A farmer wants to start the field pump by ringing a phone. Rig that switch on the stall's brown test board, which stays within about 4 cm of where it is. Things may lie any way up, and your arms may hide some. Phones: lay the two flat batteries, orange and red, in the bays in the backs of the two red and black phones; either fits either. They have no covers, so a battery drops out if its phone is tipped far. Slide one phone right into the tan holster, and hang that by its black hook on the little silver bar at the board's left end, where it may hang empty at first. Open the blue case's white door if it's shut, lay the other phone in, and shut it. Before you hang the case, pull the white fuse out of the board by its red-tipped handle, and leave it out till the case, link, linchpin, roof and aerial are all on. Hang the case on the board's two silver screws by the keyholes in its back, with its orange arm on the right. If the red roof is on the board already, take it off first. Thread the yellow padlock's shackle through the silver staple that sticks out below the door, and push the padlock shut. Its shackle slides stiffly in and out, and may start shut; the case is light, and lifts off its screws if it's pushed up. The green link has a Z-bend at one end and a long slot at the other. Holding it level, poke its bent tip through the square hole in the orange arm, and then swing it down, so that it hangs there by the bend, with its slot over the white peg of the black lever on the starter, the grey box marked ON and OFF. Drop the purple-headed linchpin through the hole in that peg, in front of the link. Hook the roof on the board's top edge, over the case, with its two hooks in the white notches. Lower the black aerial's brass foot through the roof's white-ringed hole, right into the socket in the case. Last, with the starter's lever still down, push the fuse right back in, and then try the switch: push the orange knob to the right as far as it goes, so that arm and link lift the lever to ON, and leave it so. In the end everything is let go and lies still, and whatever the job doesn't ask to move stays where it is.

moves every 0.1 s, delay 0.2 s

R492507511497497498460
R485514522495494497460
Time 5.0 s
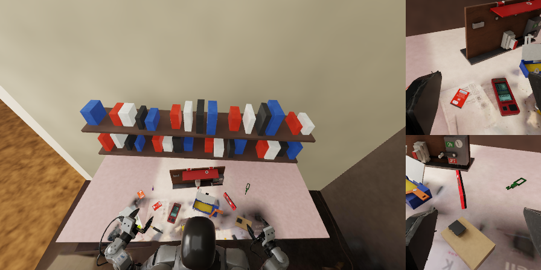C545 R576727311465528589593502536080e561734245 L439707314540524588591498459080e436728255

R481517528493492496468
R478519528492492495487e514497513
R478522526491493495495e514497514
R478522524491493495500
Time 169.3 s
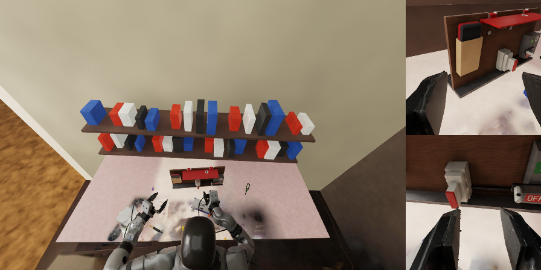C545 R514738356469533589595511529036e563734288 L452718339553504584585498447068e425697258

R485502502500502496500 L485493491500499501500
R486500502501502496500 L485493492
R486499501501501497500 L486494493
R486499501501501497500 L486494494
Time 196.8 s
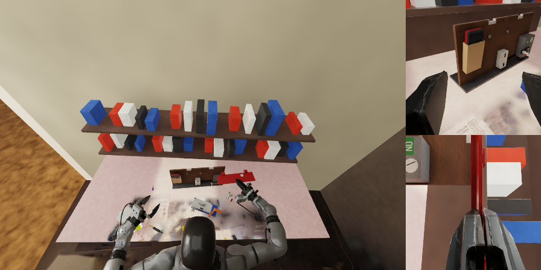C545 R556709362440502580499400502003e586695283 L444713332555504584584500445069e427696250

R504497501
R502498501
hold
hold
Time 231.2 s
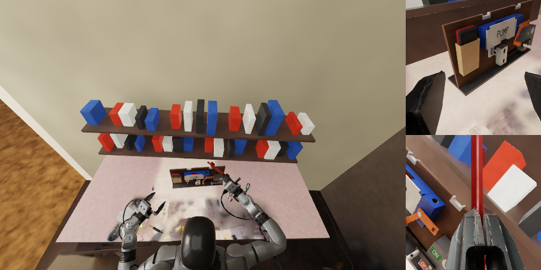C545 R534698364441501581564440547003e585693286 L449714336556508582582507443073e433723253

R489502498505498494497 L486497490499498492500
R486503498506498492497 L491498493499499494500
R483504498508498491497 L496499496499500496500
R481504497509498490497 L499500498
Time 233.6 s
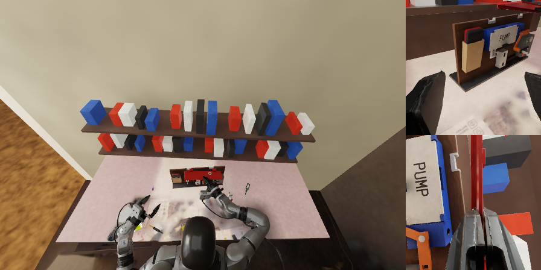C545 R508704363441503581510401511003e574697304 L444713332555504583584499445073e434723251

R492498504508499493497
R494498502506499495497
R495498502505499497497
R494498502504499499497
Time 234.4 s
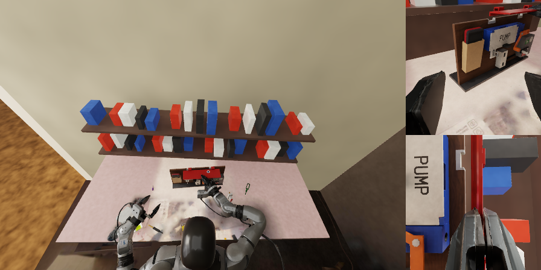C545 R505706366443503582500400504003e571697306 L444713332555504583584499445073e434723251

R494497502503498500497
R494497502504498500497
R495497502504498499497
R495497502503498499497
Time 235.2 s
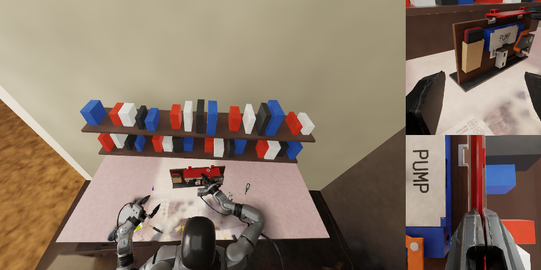C545 R505708369443503582500400504003e570698307 L444713332555504583584499445073e434723251

R495495498503498499497
R495495498503498499497
R495495498503498499497
R495495498503498500497
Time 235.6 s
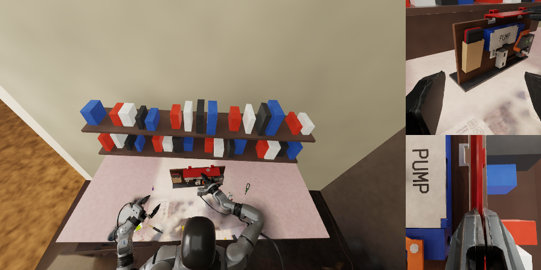C545 R505708370442503582501400504003e569698308 L444713332555504583584499445073e434723251

R496496498
R498497499
R499498499
hold
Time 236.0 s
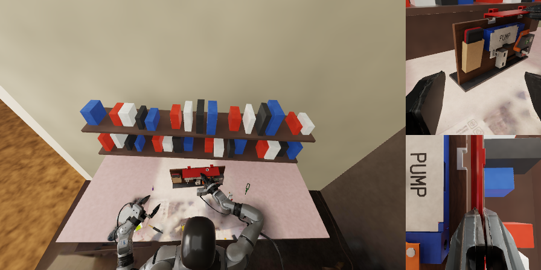C545 R504707370441502581500400502003e569698308 L444713332555504583584499445073e434723251

hold
hold
R500501501501501500497
R499503501
R499505502502501500497
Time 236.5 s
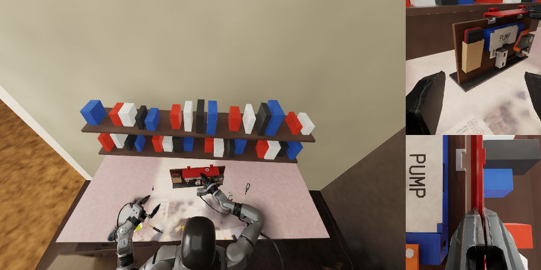C545 R504707369441501581500400502003e569699308 L444713332555504583584499445073e434723251

R501506502
R502506502
R502505501
R501505501
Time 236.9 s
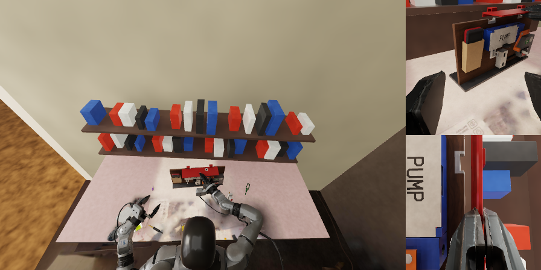C545 R503707370441499581501400499003e568699308 L444713332555504583584499445073e434723251

R501505500
R501504500
R501503500
hold
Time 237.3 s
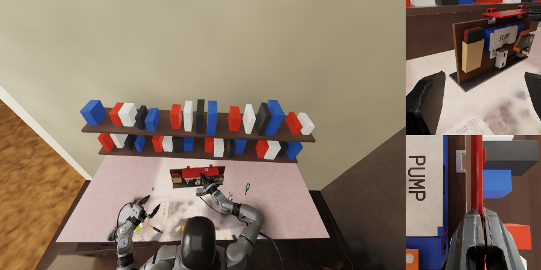C545 R503708370441499581500400499003e568700308 L444713332555504583584499445073e434723251

hold
hold
hold
hold
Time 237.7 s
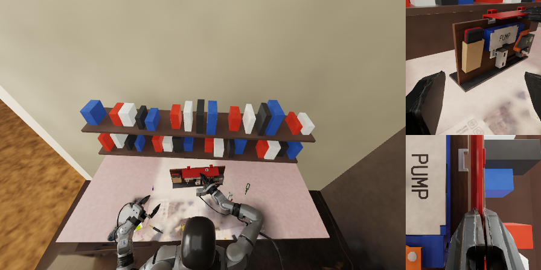C545 R503709370442500581500400500003e568700308 L444713332555504583584499445073e434723251

R501501500
R501501501
R501503501
R501505502
R501506502
R500506502
R499504501
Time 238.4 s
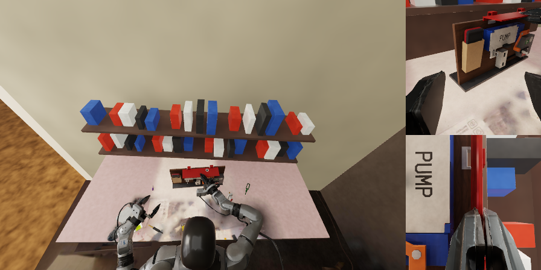C545 R504710370442500581500400500003e568700308 L444713332555504583584499445073e434723251

R499504501
R499504501
R500504501
R500503501
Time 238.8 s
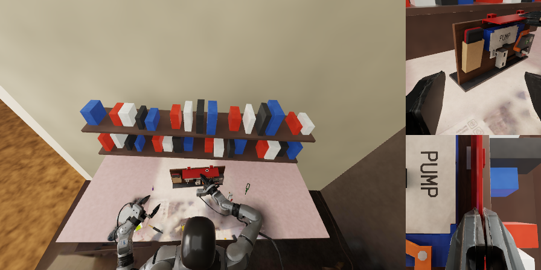C545 R504711371442499581500400499003e568701308 L444713332555504583584499445073e434723251

R500502500
hold
hold
hold
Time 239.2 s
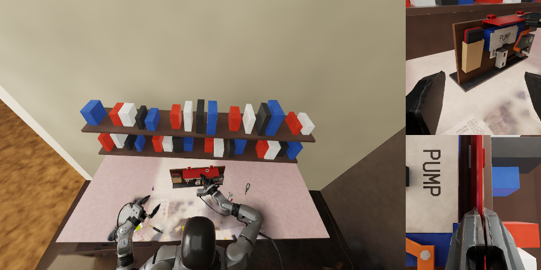C545 R504712371442499582500400499003e568702308 L444713332555504583584499445073e434723251

R499502500
R498503500
R498504500
R498504500
R499504500
R500505500
R500504500
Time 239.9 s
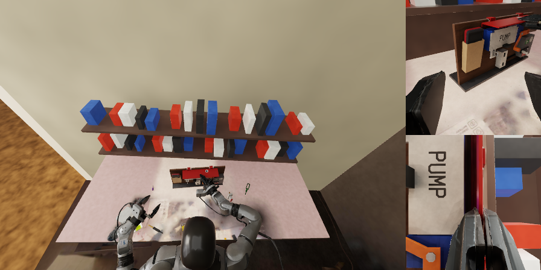C545 R503714371442500581500400500003e567702308 L444713332555504583584499445073e434723251

R500502500
hold
hold
hold
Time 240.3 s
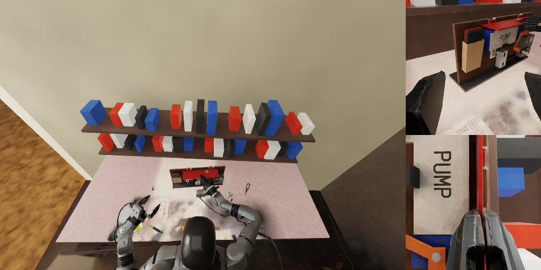C545 R503715371442499581500400499003e567703308 L444713332555504583584499445073e434723251

R500501500500500500514
R499501500500500500512
R500500500500500500508
hold
hold
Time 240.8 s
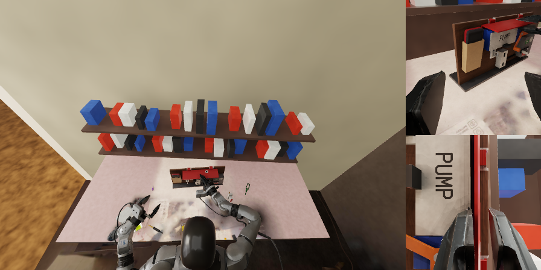C545 R503715371442500581500400500014e567703308 L444713332555504583584499445073e434723251

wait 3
R503500492
R505500486
R505500483
R502500488
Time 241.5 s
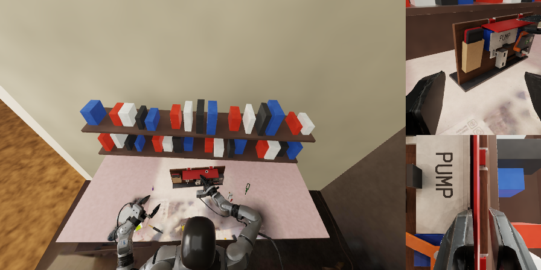C545 R504715369442500581500400500014e568703308 L444713332555504583584499445073e434723251

R502501490
R502501491
R503502491
R502501492
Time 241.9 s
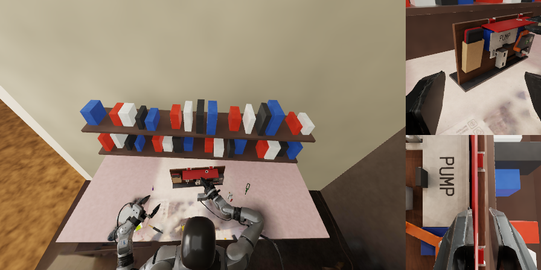C545 R505714365442499581500400499014e570703306 L444713332555504583584499445073e434723251

R502502493
R502501493
R502502493
R502502494
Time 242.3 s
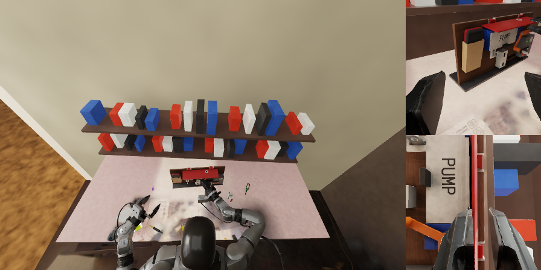C545 R506714362442499581500400499014e572703305 L444713332555504583584499445073e434723251

R501502495
R500502497
R500502498
R500502499
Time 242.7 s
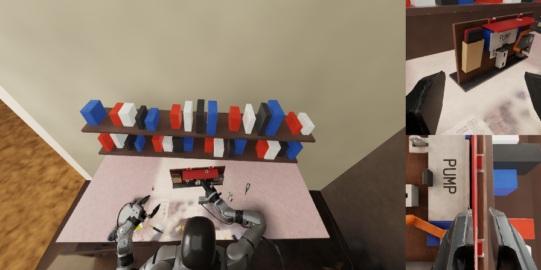C545 R506714361442499581500400499014e572703304 L444713332555504583584499445073e434723251

R500502499
R500502499
hold
hold
hold
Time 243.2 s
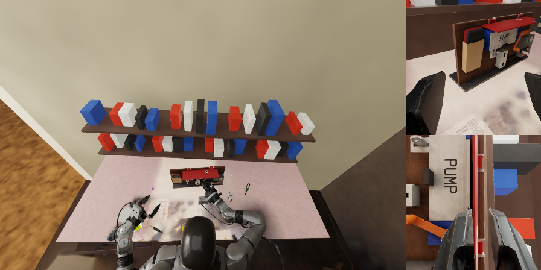C545 R506715361442499581500400499014e572703304 L444713332555504583584499445073e434723251

hold
R505502501497504507512
R511504501494508513512
R514503502492511518507
R514500502492511519500
